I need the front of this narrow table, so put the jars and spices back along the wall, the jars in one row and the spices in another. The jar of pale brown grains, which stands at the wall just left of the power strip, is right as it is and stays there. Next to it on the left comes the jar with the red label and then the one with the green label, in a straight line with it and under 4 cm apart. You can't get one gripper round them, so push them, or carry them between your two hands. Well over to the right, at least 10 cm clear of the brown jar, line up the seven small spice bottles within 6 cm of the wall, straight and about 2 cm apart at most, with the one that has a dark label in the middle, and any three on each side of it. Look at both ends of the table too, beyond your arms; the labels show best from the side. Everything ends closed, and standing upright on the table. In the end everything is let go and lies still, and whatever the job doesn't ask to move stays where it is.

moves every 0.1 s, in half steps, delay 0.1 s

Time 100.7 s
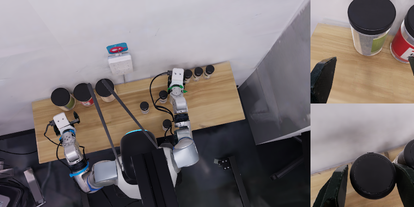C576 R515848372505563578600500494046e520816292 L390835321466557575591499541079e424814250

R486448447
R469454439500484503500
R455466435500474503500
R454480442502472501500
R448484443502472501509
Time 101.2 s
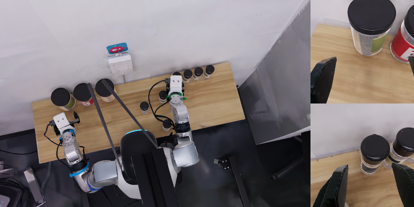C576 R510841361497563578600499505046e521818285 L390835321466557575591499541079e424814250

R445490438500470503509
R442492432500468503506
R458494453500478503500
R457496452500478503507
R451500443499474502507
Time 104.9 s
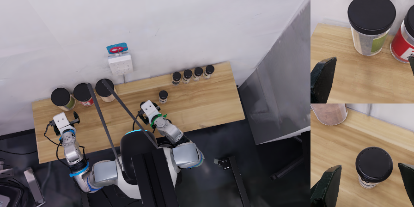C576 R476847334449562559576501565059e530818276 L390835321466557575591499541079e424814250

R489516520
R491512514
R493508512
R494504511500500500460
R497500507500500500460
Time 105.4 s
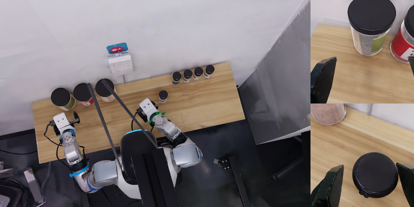C576 R475850337449563559576501565041e529818278 L390835321466557575591499541079e424814250

R498500506500500500460
R498500506500500500461
R499500504500500500461
R499500504500500500461
R500478503
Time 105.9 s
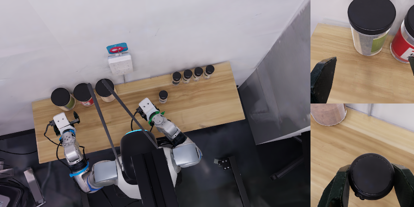C576 R474850337449563559576501565040e528818279 L390835321466557575591499541079e424814250

R500456503
R500458503
R496472505
R499490502
R497492503
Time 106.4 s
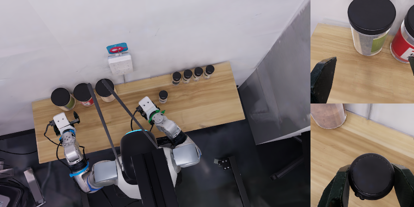C576 R475846337450564559576500565040e528818280 L390835321466557575591499541079e424814250

R497490503
R497490503
R497492503
R497496503
hold
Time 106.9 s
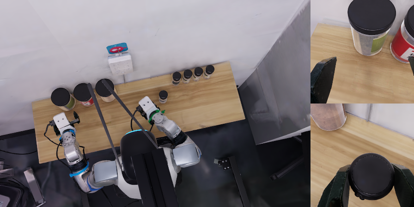C576 R475845338450563559576500565040e527818281 L390835321466557575591499541079e424814250

hold
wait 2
R500500516500504500490
R500502531500506500490
R499504556498510499490
R499508571498514499490
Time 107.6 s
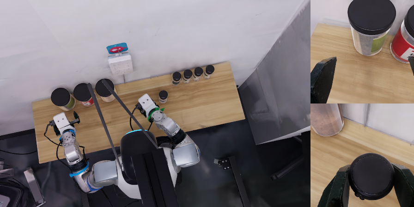C576 R474844345452562562579499561040e525818285 L390835321466557575591499541079e424814250

R499506571497514500490
R504512568497512497490
R505512563498510499490
R502512558498510499490
R502510545498508499490
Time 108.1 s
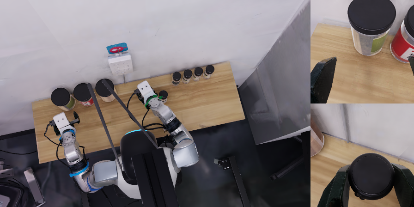C576 R473845358456563565583501555040e520816293 L390835321466557575591499541079e424814250

R504512537
R506514531
R501512527
R501508524
R501504521
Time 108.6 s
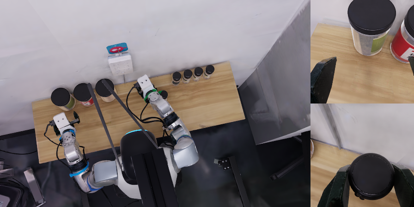C576 R473848363458564565584501554040e517814297 L390835321466557575591499541079e424814250

R500508513
R501510508
R501512506
R501506506
R499502504
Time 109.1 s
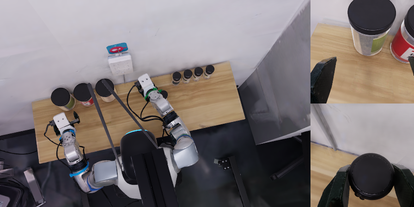C576 R474850365458563565585501553040e517814298 L390835321466557575591499541079e424814250

hold
hold
hold
R502502501501498498514
R500500500501498498506
hold
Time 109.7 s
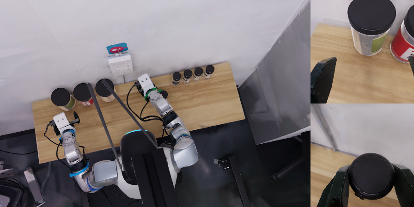C576 R473850365457563565584501554047e517814298 L390835321466557575591499541079e424814250

hold
hold
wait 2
R505492494
R510482485
R518464471
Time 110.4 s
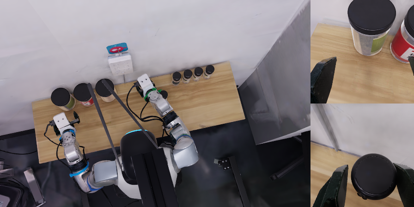C576 R473849364457562565584501555046e518815297 L390835321466557575591499541079e424814250

R527452460
R542454454499508502500
R555466452500512503500
R566480450499516502511
R567482452502516501511
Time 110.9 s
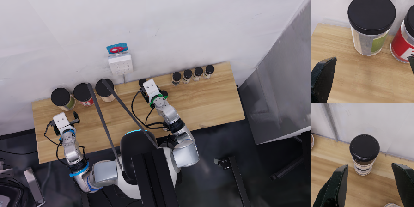C576 R483841354461563567587500550050e523817289 L390835321466557575591499541079e424814250

R564484456502514501506
R560490461502514501506
R550494466502512501506
R542498470499510502500
R536500475500508500500
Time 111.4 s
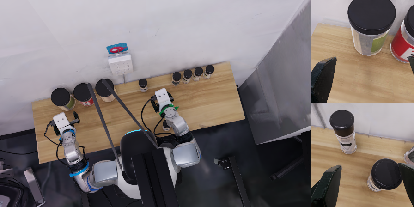C576 R495840345468562571591500541061e529818278 L390835321466557575591499541079e424814250

R529500480500506500500
R524504483
R520502488499504502500
R518504487499506502500
R517506485
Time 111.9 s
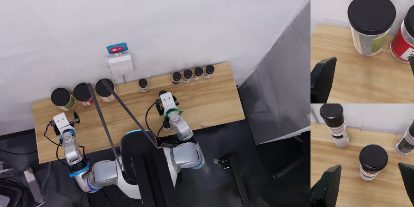C576 R500840342470562572593500538062e532817272 L390835321466557575591499541079e424814250

R517508485
R518506487500504500500
R516504490
R511504493
R508504496
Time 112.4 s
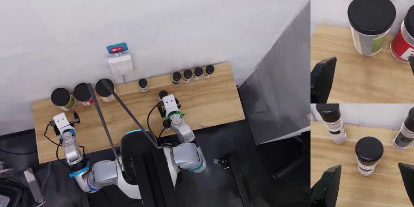C576 R501840341471562573593501536062e533817270 L390835321466557575591499541079e424814250

R507504495
R507506495
R507506495
R505504497
R504504498
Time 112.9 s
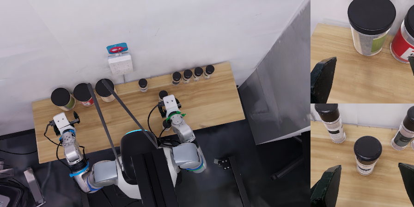C576 R502840340472562573593500536062e533817269 L390835321466557575591499541079e424814250

R501502498
hold
hold
hold
R496512512
R488520524
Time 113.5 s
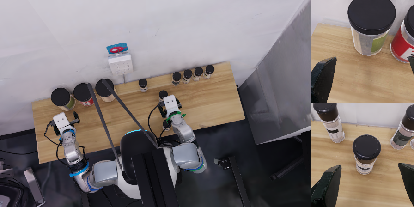C576 R502841341472562573593501536062e532817271 L390835321466557575591499541079e424814250

R480534540
R481538546
R485532534
R489524527500500500493
R489520527500500500493
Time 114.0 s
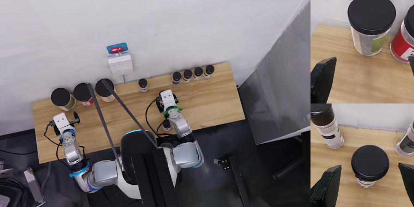C576 R499848349472563573593501536057e530818276 L390835321466557575591499541079e424814250

R491512521
R493508515
R493506512
R491502511502498501460
R494500508502500501460
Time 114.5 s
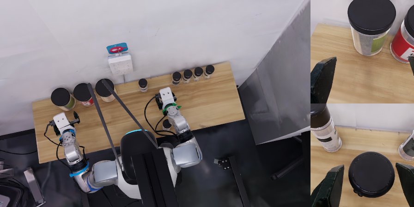C576 R498850351472563572594501535041e529818278 L390835321466557575591499541079e424814250

R493496505502500501460
R496496505503500500461
R496496505501498498461
R496496505501498498461
R496474505
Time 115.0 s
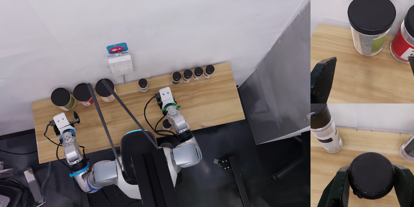C576 R498850351471563572593501536040e529818279 L390835321466557575591499541079e424814250

R499452504
R500456503
R499474502
R500492500
R500494503
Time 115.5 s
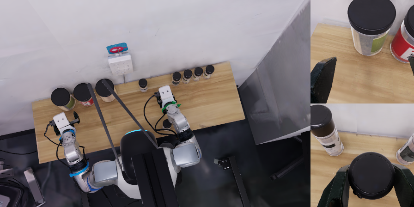C576 R498845351472564572593500536040e529818280 L390835321466557575591499541079e424814250

R499494504
R499494504
R497494503
R499494502
R499496502
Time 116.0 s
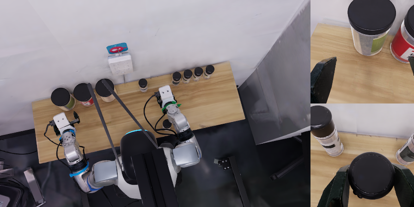C576 R498845352472563572593500536040e529818280 L390835321466557575591499541079e424814250

hold
hold
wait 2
R497502503500494500490
R495502506500488500490
R488504511499472502490
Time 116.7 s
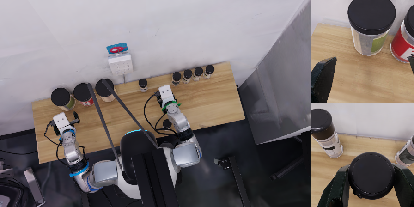C576 R498844353469562572592500540040e531817283 L390835321466557575591499541079e424814250

R482504513499462502490
R480506515499456502490
R479506514497454503490
R480508515497454503490
R482506516497456503490
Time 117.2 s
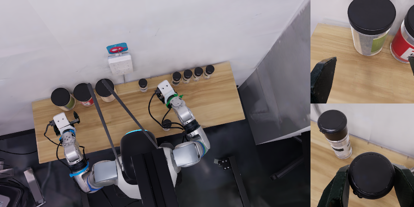C576 R493844357446562557573501569040e537812291 L390835321466557575591499541079e424814250

R483508517497456500490
R486508517498456499490
R491508518498458499490
R495508516500460500490
R495510519500472500490
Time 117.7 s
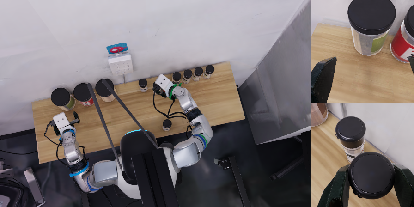C576 R489845360431562537549502587040e537807300 L390835321466557575591499541079e424814250

R497510523500480497490
R493512525500492497490
R490512525
R492512522
R496508520
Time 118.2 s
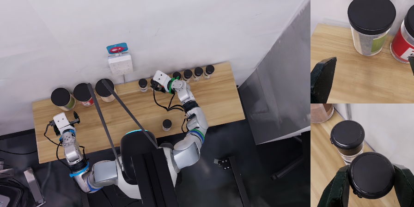C576 R486847365428563531541501591040e532805307 L390835321466557575591499541079e424814250

R498506519
R498508512
R499510507
R500512503
R502508504
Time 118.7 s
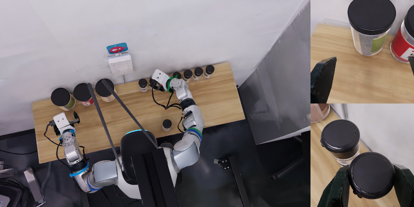C576 R485850366429563531541502591040e529804308 L390835321466557575591499541079e424814250

R501502506
R503502505
R505502504
R503500503
R503500503
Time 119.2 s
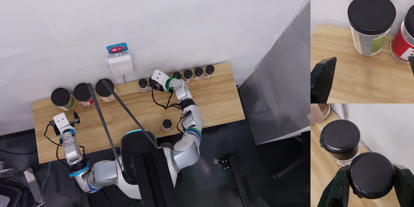C576 R485850366428562531541501591040e528804309 L390835321466557575591499541079e424814250

R503500503
hold
hold
hold
R502500501500500500514
R502500501499500502506
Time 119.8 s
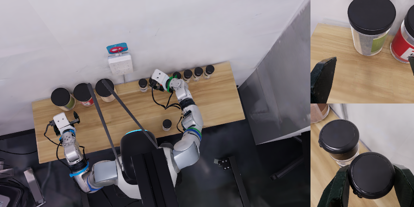C576 R485850367428562531541502591041e528804309 L390835321466557575591499541079e424814250

hold
hold
hold
hold
hold
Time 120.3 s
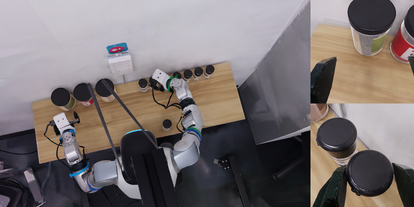C576 R485850367428562531541502591046e530804308 L390835321466557575591499541079e424814250

R510488498
R521478494
R533462485
R540454479
R535460456499510502500
R524474435500518503500
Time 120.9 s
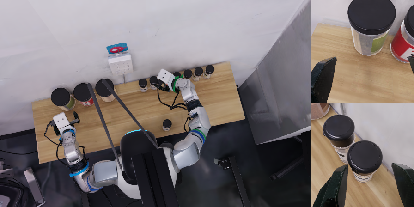C576 R494844361430564533544501590046e538805302 L390835321466557575591499541079e424814250

R509482448500514503500
R508480452503516503506
R517486444502520501506
R523490424499524502500
R515484450502518501500
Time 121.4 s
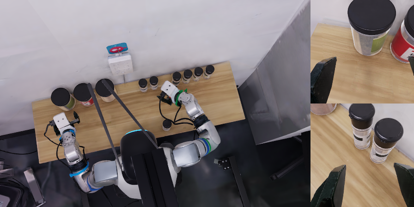C576 R497843348434563541554502584051e546807289 L390835321466557575591499541079e424814250

R515484450503518500507
R521492440503520500507
R523494421500522500500
R516490446502516501500
R514488447502516501500
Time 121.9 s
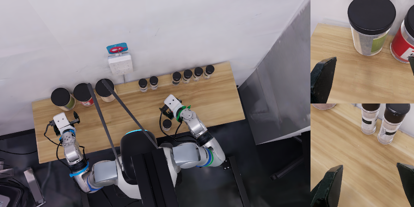C576 R500840335440562551565501576058e549806272 L390835321466557575591499541079e424814250

R519494435500520500500
R523494418500524500500
R514490444503516500500
R513490452504514498500
R514498447501516498500
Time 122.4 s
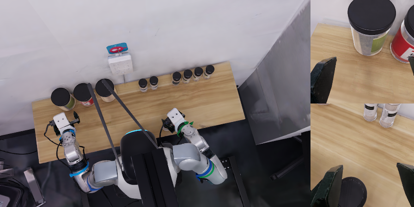C576 R504839323447561559575501566058e549802256 L390835321466557575591499541079e424814250

R515502437498516499500
R509500448500512500500
R506498458502508501500
R504500467499506502500
R503502471499506502500
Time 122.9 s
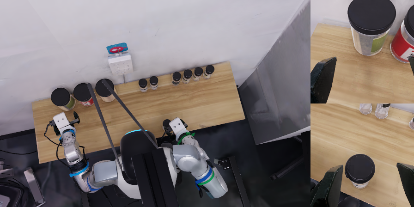C576 R507839314453561564581500559058e548796246 L390835321466557575591499541079e424814250

R504506470497506500500
R504508470494506501500e503474484
R504510470494506501500e504474488
R504510467494506501500
R505510465492506501500
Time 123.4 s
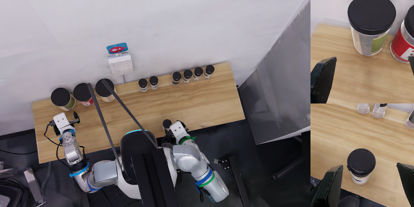C576 R508839311456560567583500555058e548792243 L390835321466557575591499541079e424814250

R503508471493504499500
R502508478494504501500
R499508482494502501500
R501508483493502499500
R501508480493502499500
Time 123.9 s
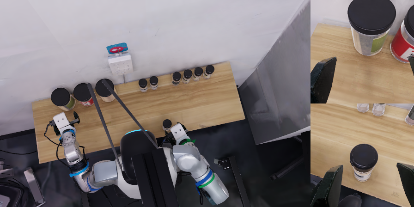C576 R508839310456559568584500554058e548790242 L390835321466557575591499541079e424814250

R501508480493502499500
R500504487
R498500496
hold
hold
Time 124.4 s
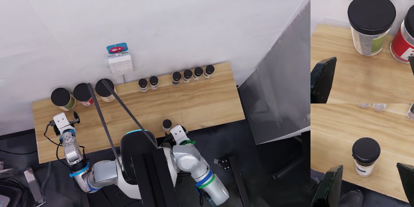C576 R508840308457561566584501554058e547790241 L390835321466557575591499541079e424814250

hold
hold
hold
R494512508
R488522518
R479538532
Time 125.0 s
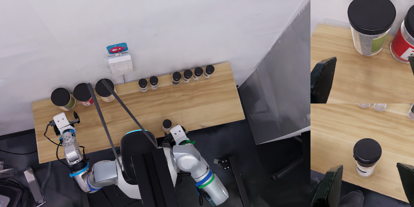C576 R506841310457560567584501554058e547792243 L390835321466557575591499541079e424814250

R478546534
R484538523
R490530515
R491526518
R489520520498498499494
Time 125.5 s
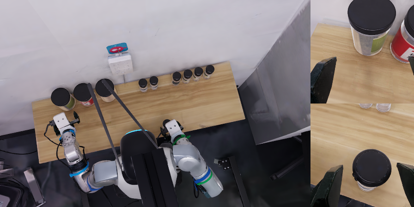C576 R502847316457561567584502554058e544801248 L390835321466557575591499541079e424814250

R493518515498498499494
R498510506498500499460
R497506503500500500460
R499502502500500500461
R499502502501500498461
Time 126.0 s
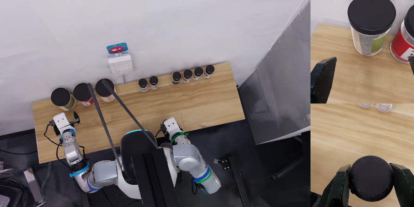C576 R501849317457561566584502554040e544804250 L390835321466557575591499541079e424814250

R500502503501500498461
R500480503
R500458503
R500460503
R498472506
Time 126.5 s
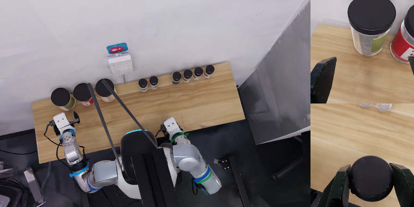C576 R502845317458562566584500554040e544803250 L390835321466557575591499541079e424814250

R499490504
R499492504
R499492504
R499492504
R499494504
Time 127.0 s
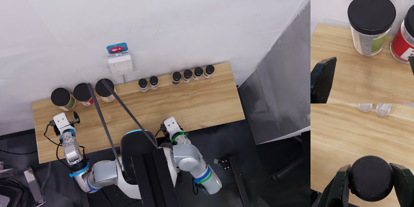C576 R502845317458562566584500554040e544803250 L390835321466557575591499541079e424814250

R500496503
R500496503
R499496502
hold
hold
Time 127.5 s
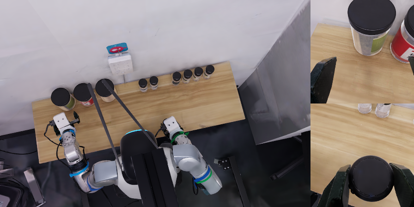C576 R502844317458561567584500554040e544804251 L390835321466557575591499541079e424814250

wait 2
R501502518499504502490
R501504537499508502490
R505506561498514499490
R509510572497518497490
R511512576495520496490
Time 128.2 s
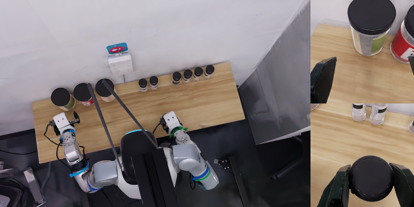C576 R501843327461560570588501548040e541809257 L390835321466557575591499541079e424814250

R515512577494520498490
R517510578494520498490
R516508579494520498490
R514508553494516498490
R511508553495516496490
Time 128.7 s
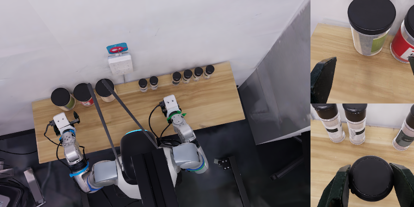C576 R503844345472562574594501535040e533817272 L390835321466557575591499541079e424814250

R508506563497516497490
R503502582498518499490
R507506555498514499490
R503510554498514499490
R499506561498514499490
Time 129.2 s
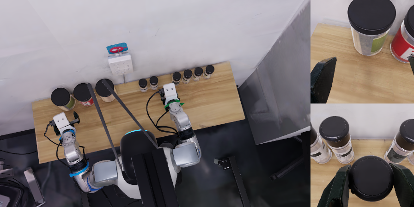C576 R502845357480563575597502525040e527818283 L390835321466557575591499541079e424814250

R493500572500514500490
R499504556501512498490
R498508544501506498490
R494504539
R493498538
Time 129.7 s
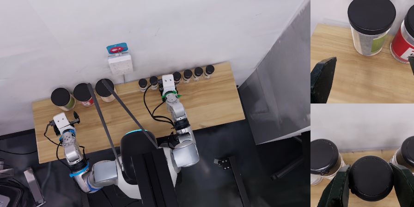C576 R501848367485564576598501519040e523817291 L390835321466557575591499541079e424814250

R493496531
R493494528
R497492523
R495494519
R496498515
